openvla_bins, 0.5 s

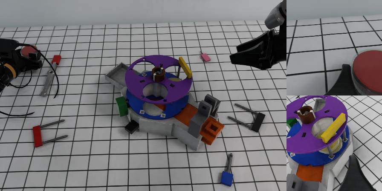R 214 -93 578, -76 7 65, 53 -52 67, 43. L -379 -142 854, 12 -55 83, 99 9 -8, 56. Camera 581, -2 -63 -77

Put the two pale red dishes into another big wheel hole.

128 128 128 128 128 128 108 128 127 128 128 128 129 39
